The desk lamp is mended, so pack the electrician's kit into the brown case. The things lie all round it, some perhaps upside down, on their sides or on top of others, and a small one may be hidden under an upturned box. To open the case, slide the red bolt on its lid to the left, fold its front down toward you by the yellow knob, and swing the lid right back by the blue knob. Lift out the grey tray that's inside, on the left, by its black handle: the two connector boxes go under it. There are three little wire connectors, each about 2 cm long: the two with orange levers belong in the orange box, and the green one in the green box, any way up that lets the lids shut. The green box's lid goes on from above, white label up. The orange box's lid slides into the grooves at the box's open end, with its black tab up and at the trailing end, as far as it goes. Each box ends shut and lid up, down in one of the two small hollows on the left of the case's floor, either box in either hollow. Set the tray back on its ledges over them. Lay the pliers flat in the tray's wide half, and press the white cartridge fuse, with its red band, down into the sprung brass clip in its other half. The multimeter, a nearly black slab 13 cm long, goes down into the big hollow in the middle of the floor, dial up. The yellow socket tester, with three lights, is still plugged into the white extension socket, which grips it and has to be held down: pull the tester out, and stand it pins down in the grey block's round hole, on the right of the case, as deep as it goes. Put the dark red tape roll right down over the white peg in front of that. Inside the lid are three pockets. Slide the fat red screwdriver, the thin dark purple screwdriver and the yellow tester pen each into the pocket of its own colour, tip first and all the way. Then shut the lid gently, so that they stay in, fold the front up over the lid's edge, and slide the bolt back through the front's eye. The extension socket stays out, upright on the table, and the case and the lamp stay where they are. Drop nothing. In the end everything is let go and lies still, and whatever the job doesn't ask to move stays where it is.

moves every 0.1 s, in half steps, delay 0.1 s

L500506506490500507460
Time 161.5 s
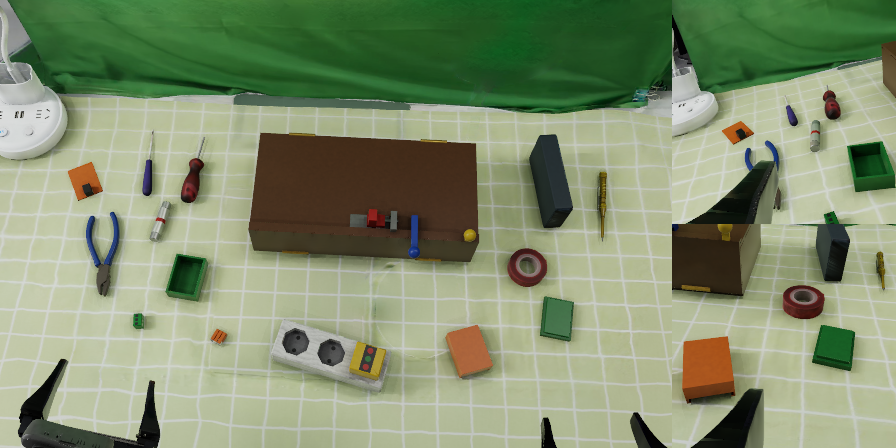C565 R577727290498539592600495504100 L434715301512519597595525484100

L501510510479502513460
L501512516469504520460
L501512518465504522473
L501514520463506524486
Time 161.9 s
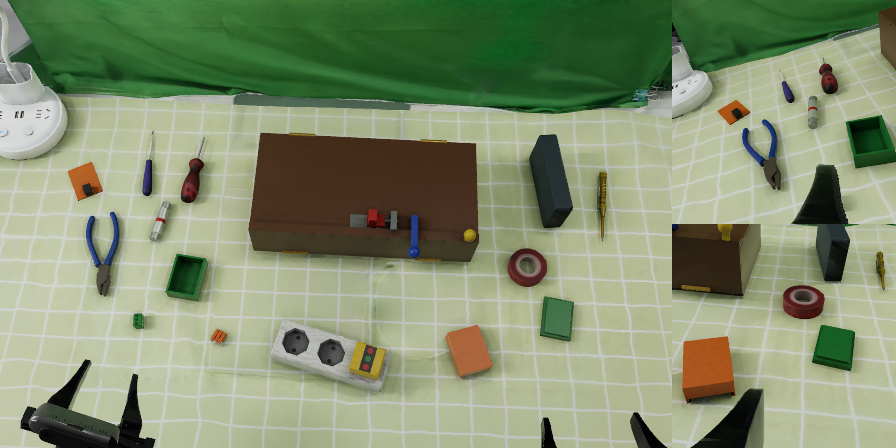C565 R577727290498539592600495504100 L434717303511532594593529479048

L499516522463506526500
L499516522465508528500
L501518522465510528500
L501518522466510530500
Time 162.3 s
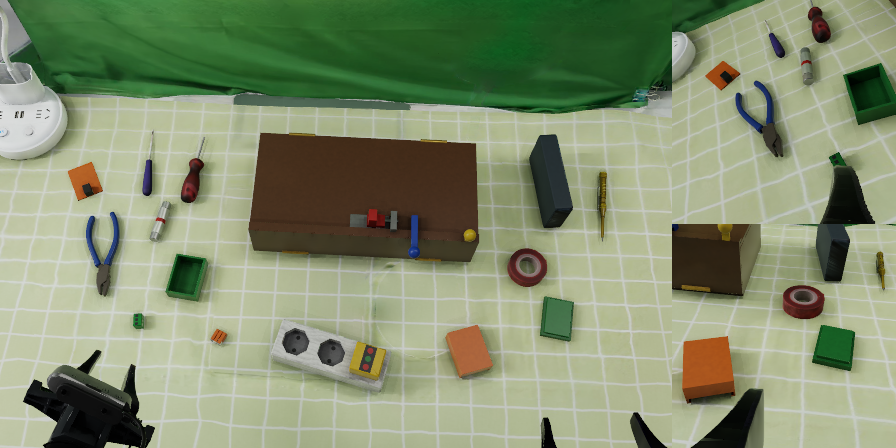C565 R577727290498539592600495504100 L434721306509553584587537468040

L501518524465510528500
L499518524467510528500
L501518524467510528500
L501520524468514530500
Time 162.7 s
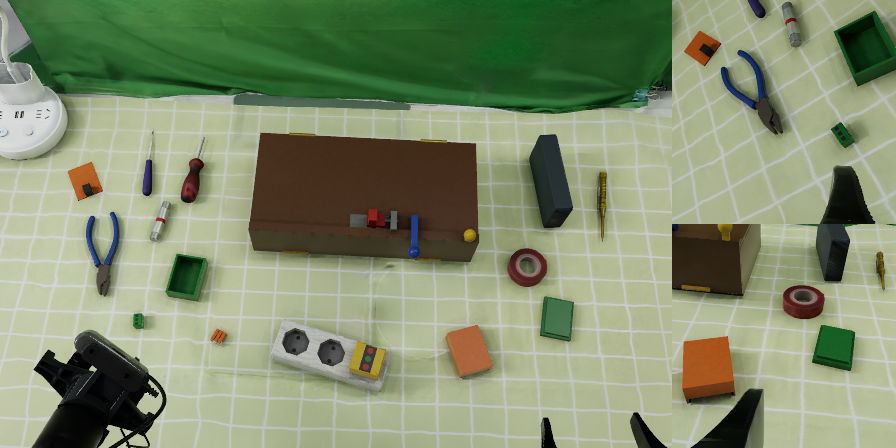C565 R577727290498539592600495504100 L434724310503570572578542455040

L499520526468514532500
L499520526468516532500
L499520526468518532500
L499520526470518532500
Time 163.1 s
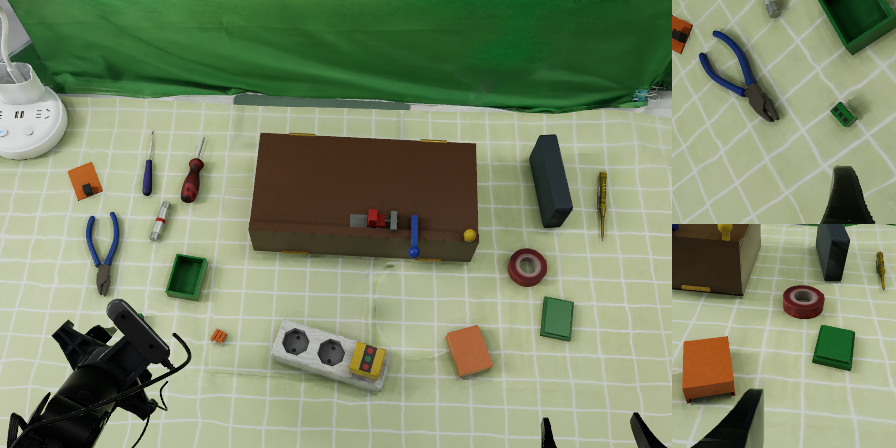C565 R577727290498539592600495504100 L434728314496582557567545441040

L499522526470518532500
L499522526470518532500
L499522526470520532500
L499520526470520532500
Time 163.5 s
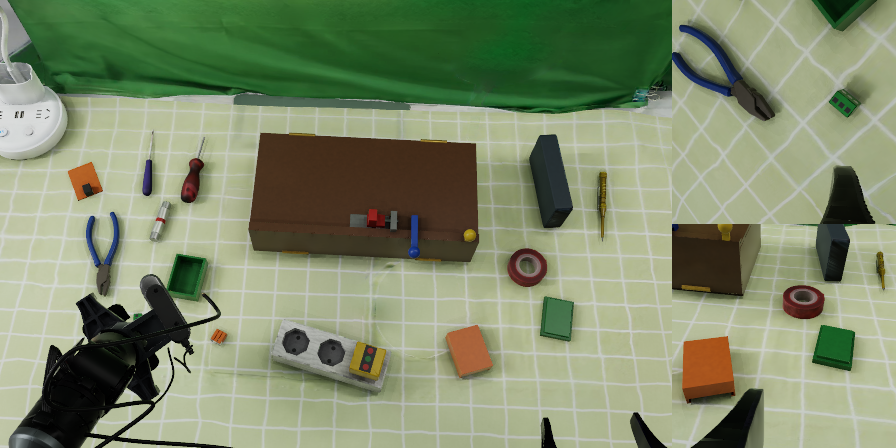C565 R577727290498539592600495504100 L434733318485590541553542426040

L499520526470520532500
L497522526470520532500
L497522526470520534500
L497522526470520534500
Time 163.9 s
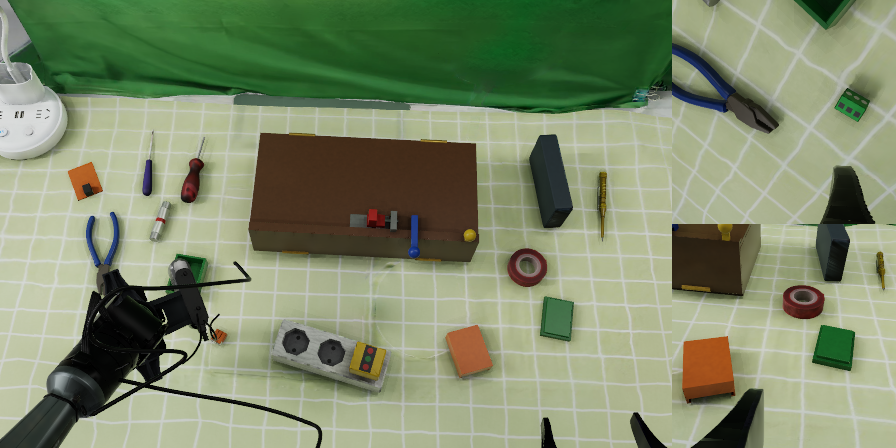C565 R577727290498539592600495504100 L434737324473592527535535413040

L497520524470520534500
L497512516479514523500
L497510514483512521500
L497510514483510521500
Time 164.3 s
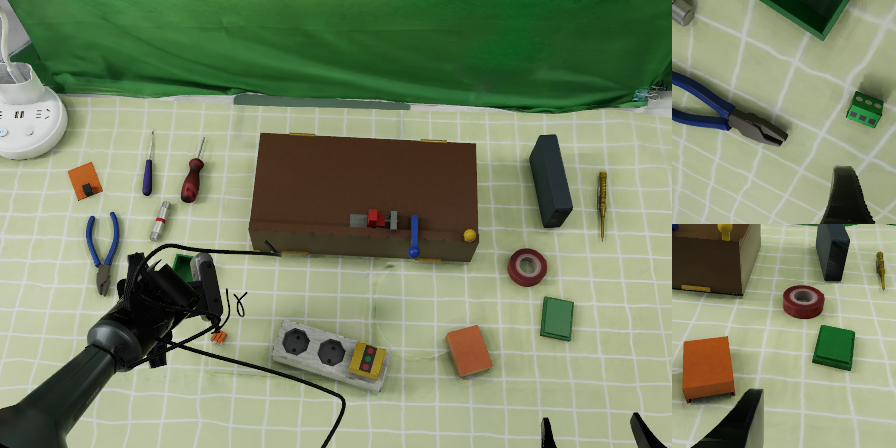C565 R577727290498539592600495504100 L434740327463591518523528407040

L499510516483510521500
L499508512487510517500
L499506510487510515500
L499508512487510515500
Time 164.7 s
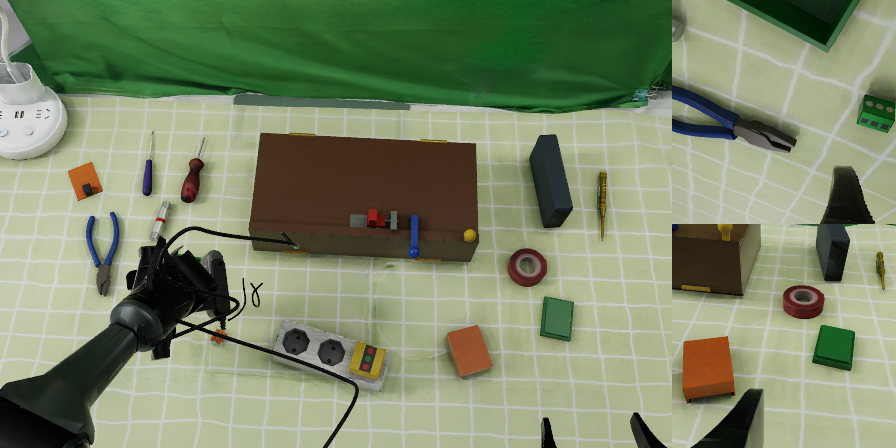C565 R577727290498539592600495504100 L434743329455589513517523404040

L497508512485508517500
L499506510487508515500
L498502506493506510500
L498498502496504506500
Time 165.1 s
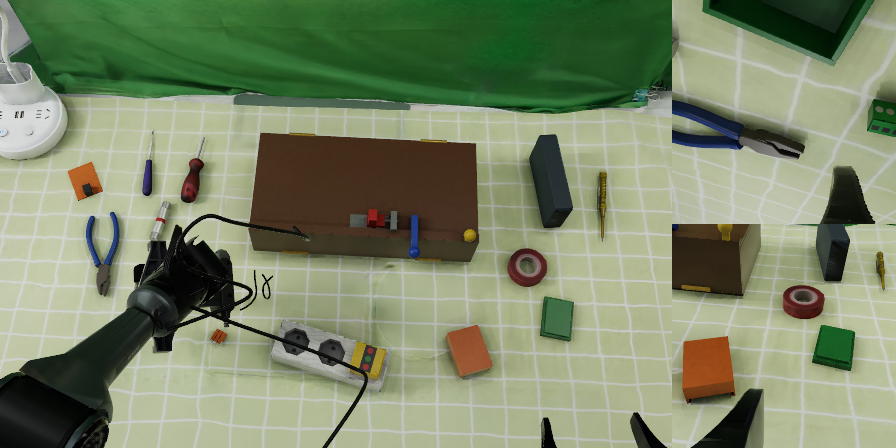C565 R577727290498539592600495504100 L434744331450586509511517402040

hold
hold
hold
hold
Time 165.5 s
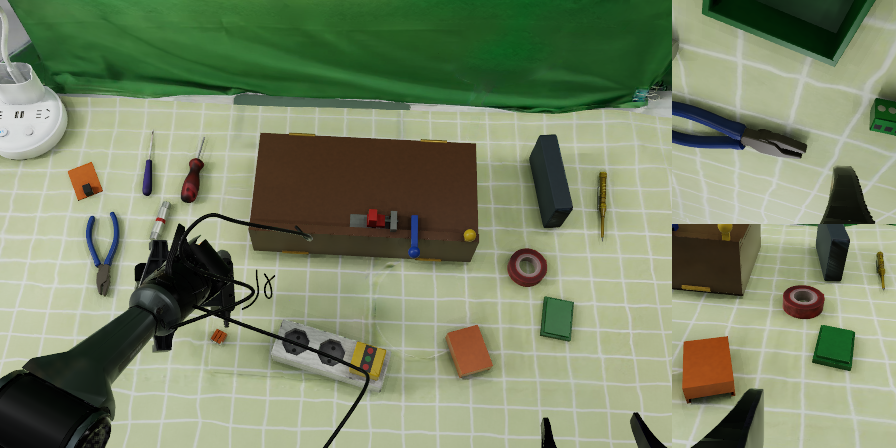C565 R577727290498539592600495504100 L434744331449586509510516402040

hold
hold
hold
hold
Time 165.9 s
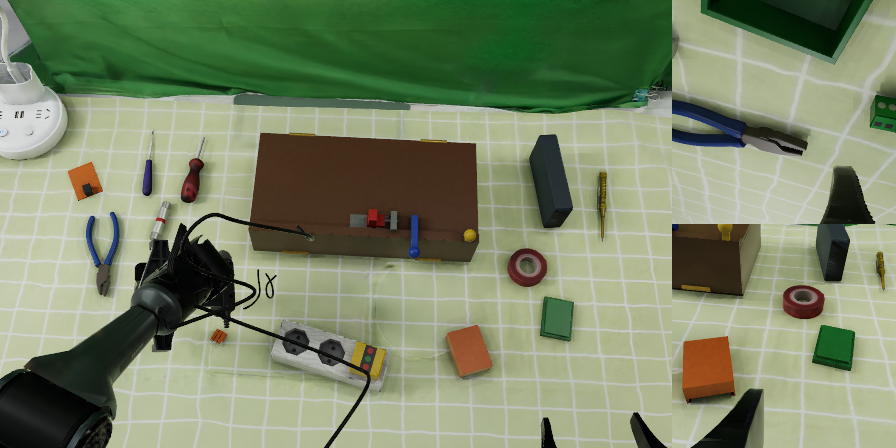C565 R577727290498539592600495504100 L434744331448585509510516402040

L494518498490500503500
L488534495480500503500
L482546493476500503500
L477550491474498501500
L479546491482498499500
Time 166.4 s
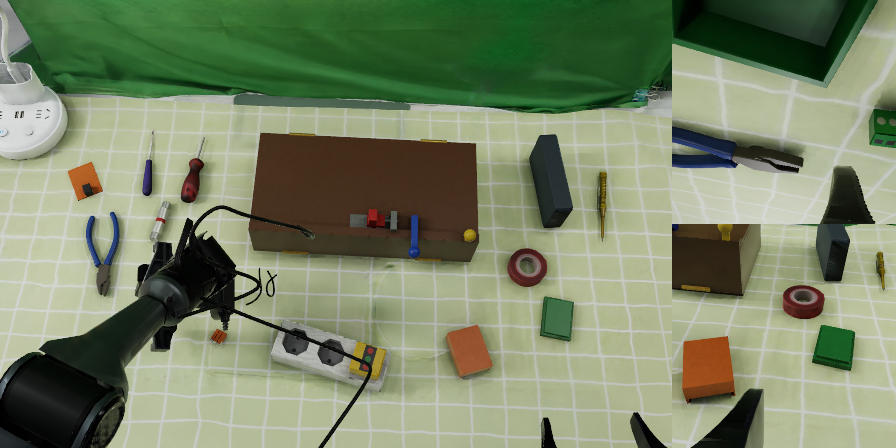C565 R577727290498539592600495504100 L432749331446584502507507400040

L484542493488498499500
L488538497496496496500
L488540497
L490530495
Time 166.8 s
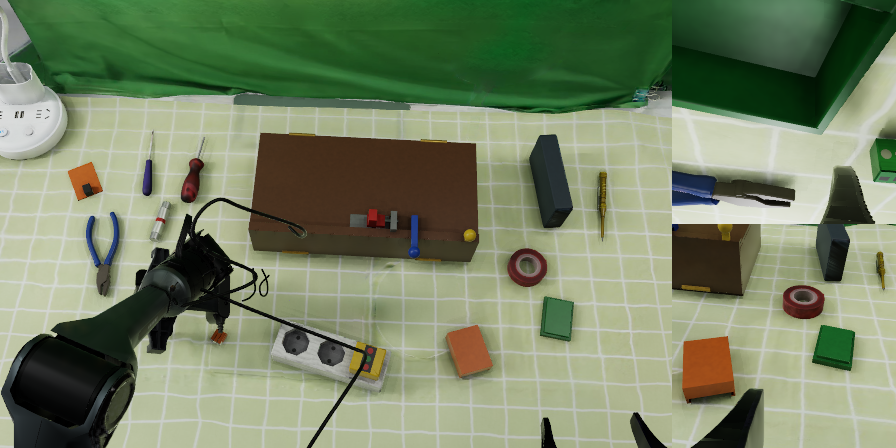C565 R577727290498539592600495504100 L430756331446584496507500400040

L492520492
L494510494
L494508494
L494508494500498500495
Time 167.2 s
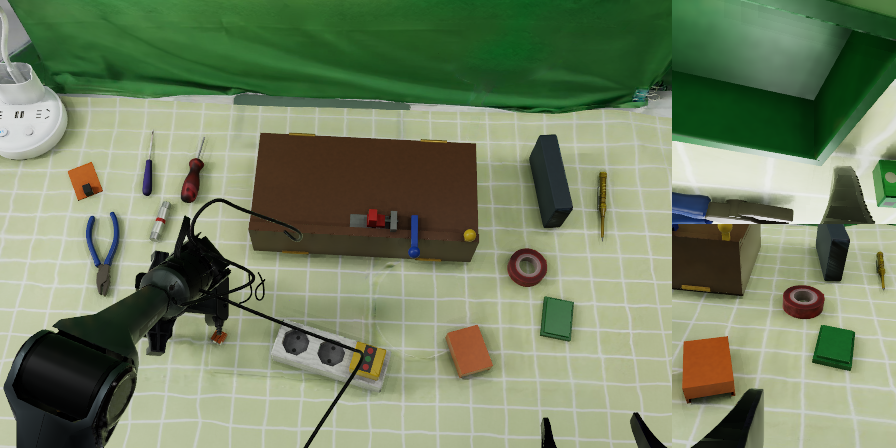C565 R577727290498539592600495504100 L429757330446584496507499400040

L494508494500498500495
L496506496500498500492
L498504498500498500492
L500502498500500500492
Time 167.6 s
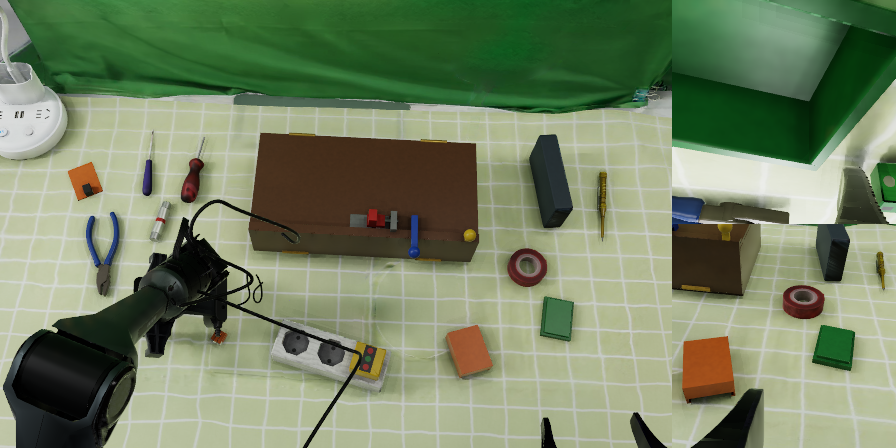C565 R577727290498539592600495504100 L429758330446584495508500400031

L500500498500500500492
L500500498500500500492
L500500500500500500492
L500500500500500500492
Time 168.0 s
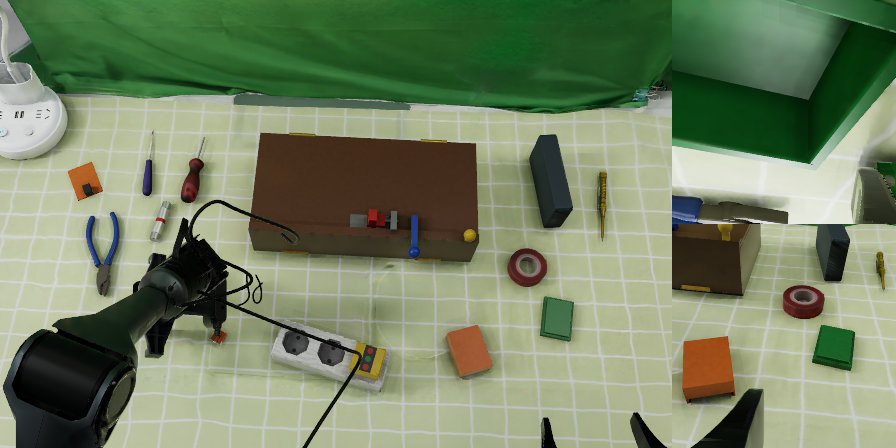C565 R577727290498539592600495504100 L428758330446584495508500400020

L502500500500500498492
L500500500500500498495
L500500500500500500495
L500500500500500500506
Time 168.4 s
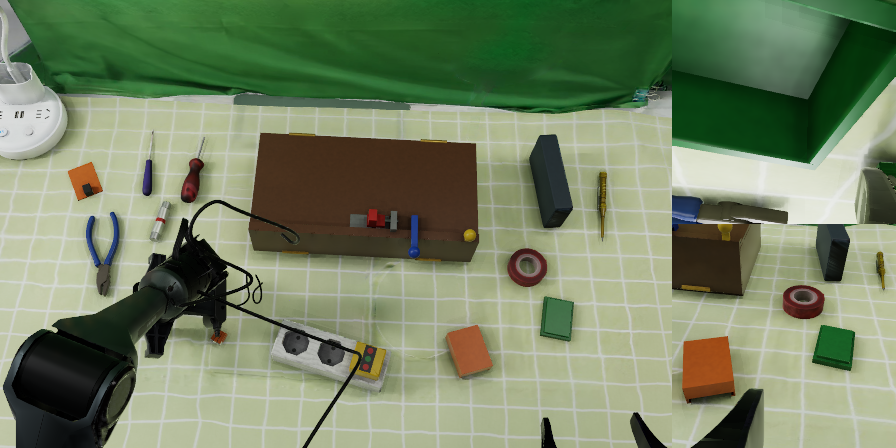C565 R577727290498539592600495504100 L428758330446584495508500400018

hold
L502476500
L502452500
L506442504506488492500
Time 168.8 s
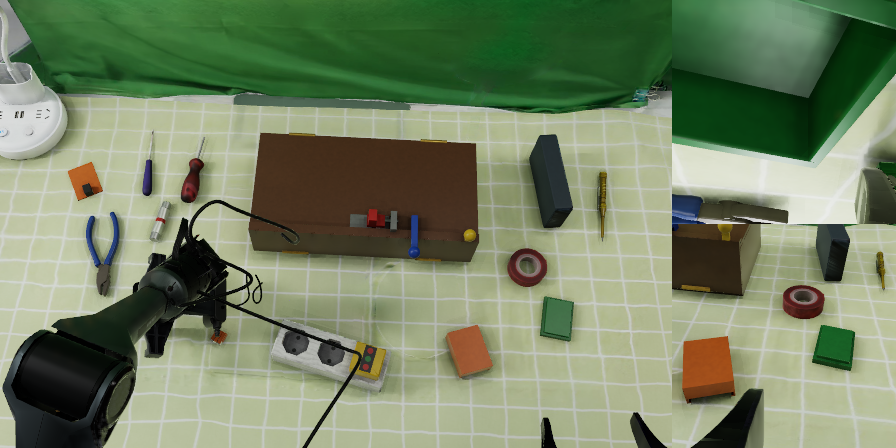C565 R577727290498539592600495504100 L428757330446584496508500400018

L513438509511478485500
L517452515517468481500
L519464517519466479500
L521474517521462477500
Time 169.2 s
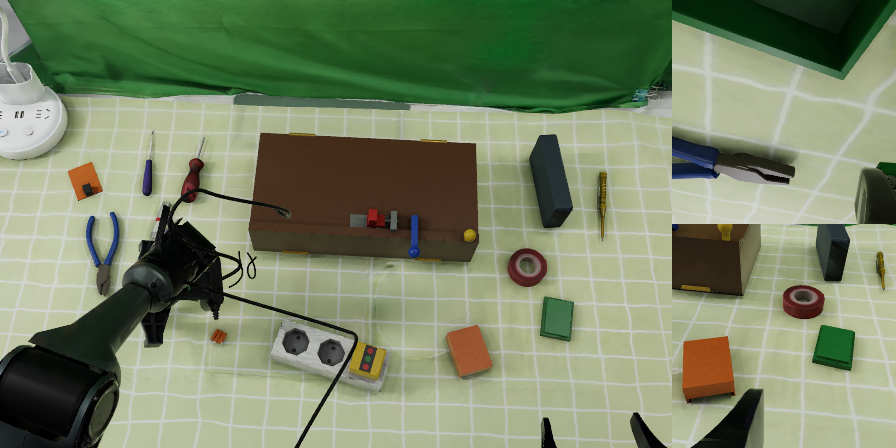C565 R577727290498539592600495504100 L430750332453588496518505402018

L523476519521462477500
L525478523523460475500
L526480527525462475500
L526482527527462474500
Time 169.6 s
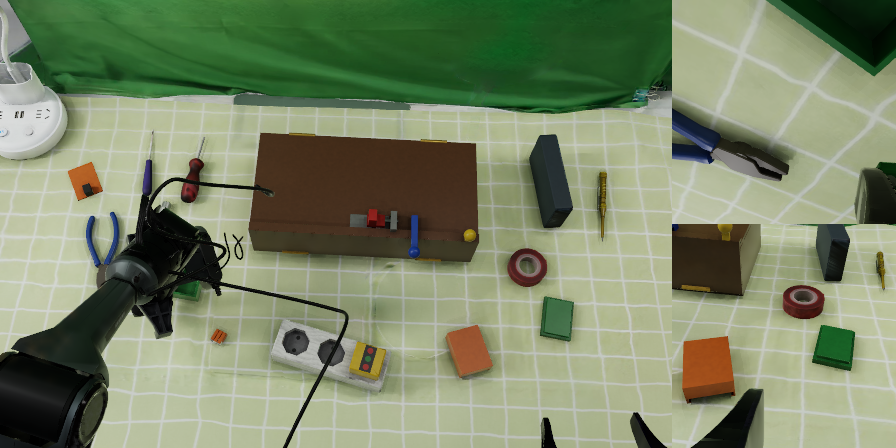C565 R577727290498539592600495504100 L432748333464593496539511409018

L528484529527462474500
L528484529527462474500
L528486529527462474500
L526488527525462473500
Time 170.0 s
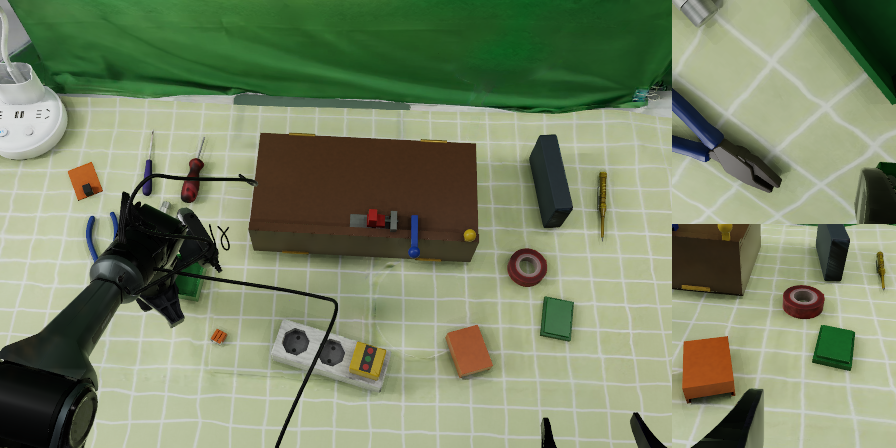C565 R577727290498539592600495504100 L435747337478597503561516422018

L525490523525460473500
L525492521523460475500
L525492523523462475500
L523492525523462475500
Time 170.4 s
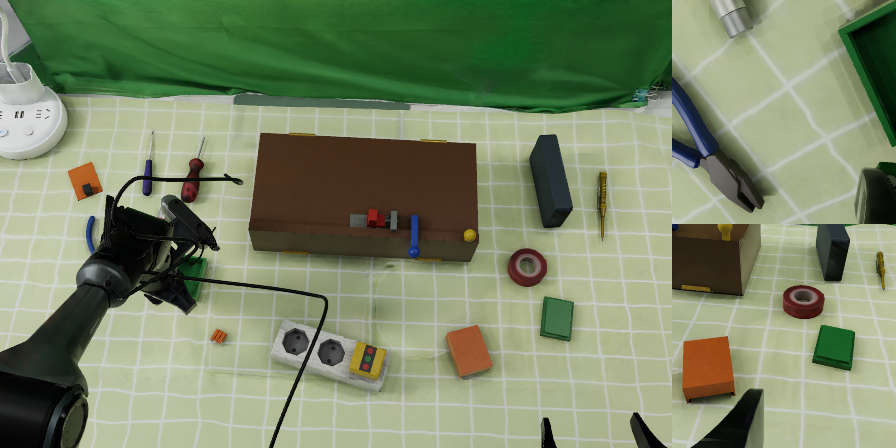C565 R577727290498539592600495504100 L438747340489599511578515439018

L523492525525462473500
L523492525525462473500
L523492525525462475500
L519490519517472481500
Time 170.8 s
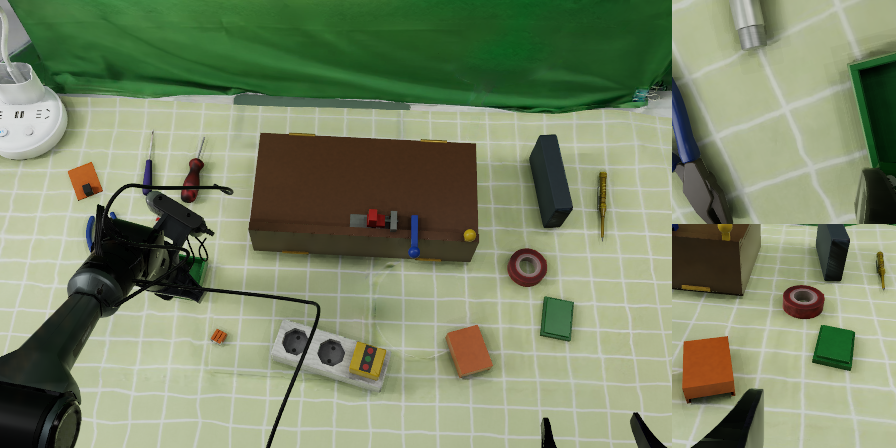C565 R577727290498539592600495504100 L441748343497598520589511456018

L517490517515476483500
L517490517517476483500
L517490519517476483500
L517490521517474481500
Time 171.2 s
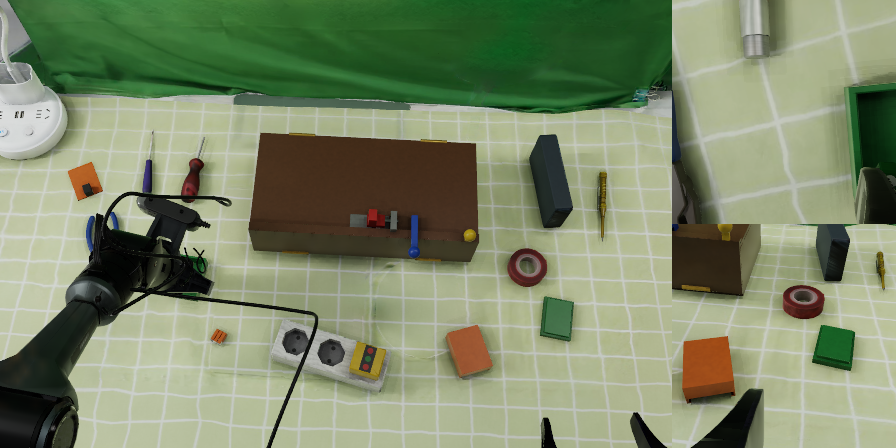C565 R577727290498539592600495504100 L443748345502596527595507469018

L519490521517474481500
L517490517515480485500
L513488511511488489500
L508486508508494494500
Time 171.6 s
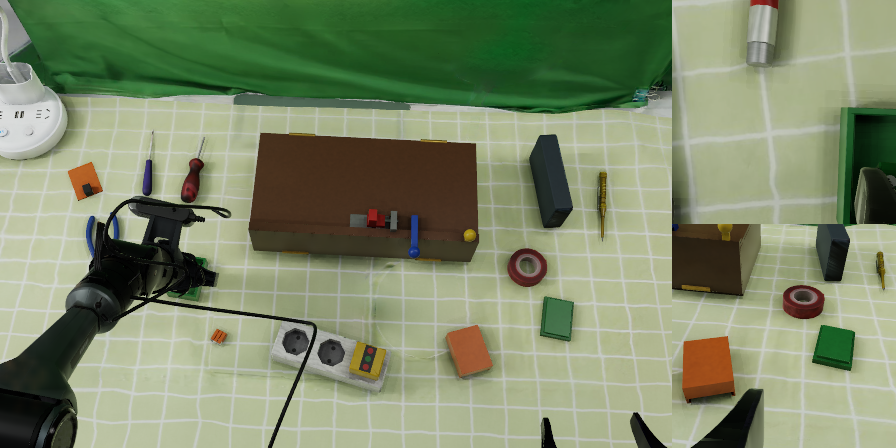C565 R577727290498539592600495504100 L444749347505594534598501482018

L508486508506496496500
L508488508
L508488506
L506490506
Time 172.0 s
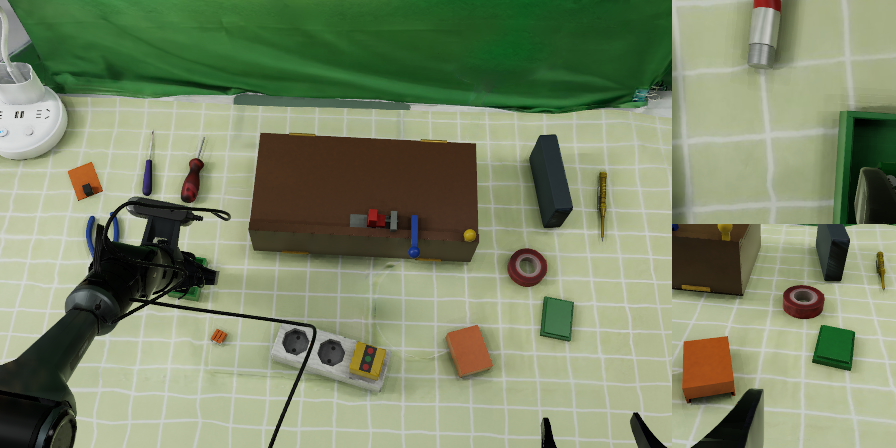C565 R577727290498539592600495504100 L444748347505593536599501484018

L506492504
L506496502
L504496502
hold
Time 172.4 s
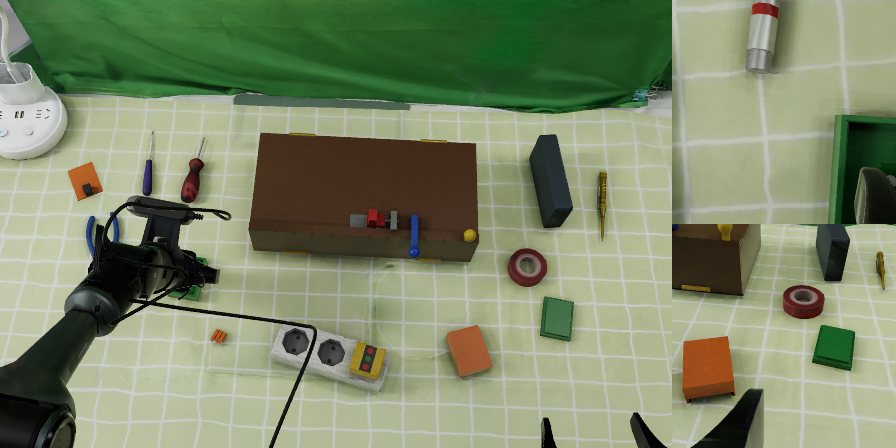C565 R577727290498539592600495504100 L445748348506593537599500484018

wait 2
L502514504500502500500
L504528504
L504538502
L502546498498504502500
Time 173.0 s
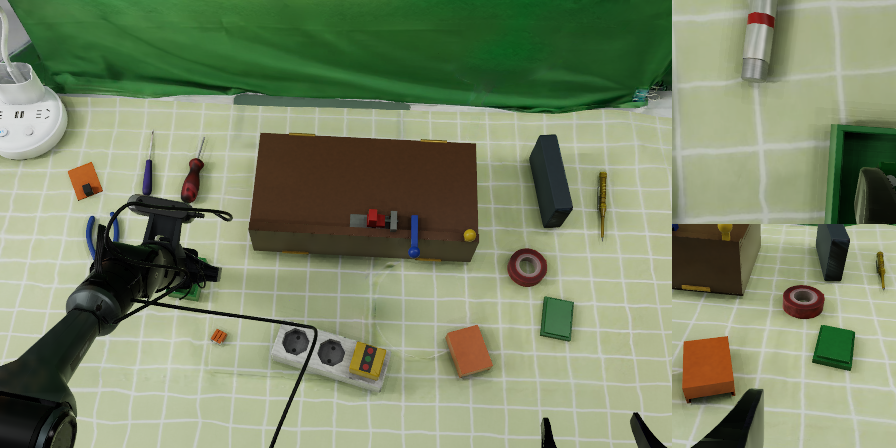C565 R577727290498539592600495504100 L446749349507592539599500484018

L500548494
L498546492
L498536492
L498524492
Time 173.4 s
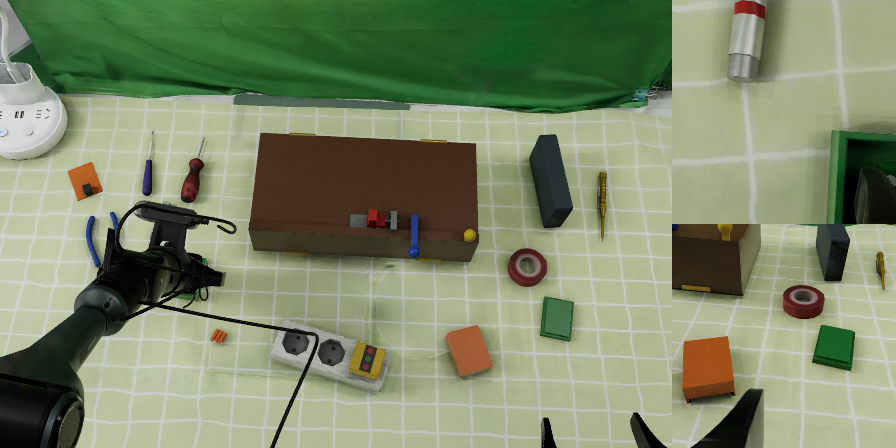C565 R577727290498539592600495504100 L446754349507592539599499483018

L498518492
L496516492
L495516490494502502514
L495516490494502502505
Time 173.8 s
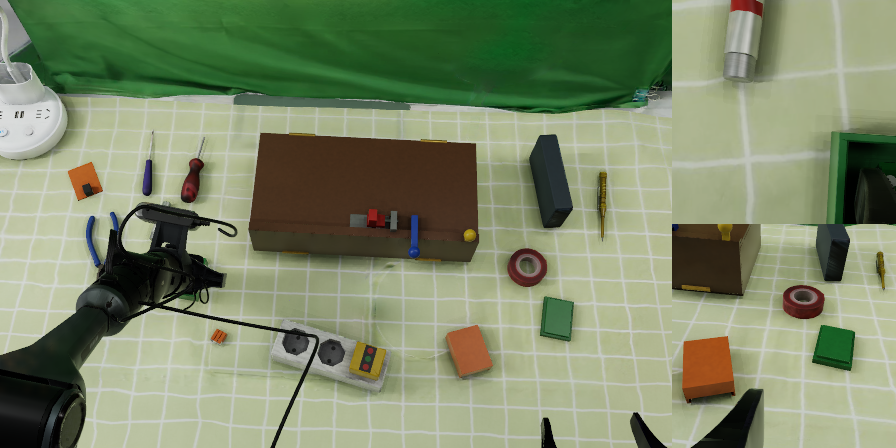C565 R577727290498539592600495504100 L446755349507592539599499483021

L496512492
L496512492
L496506494
L496504496
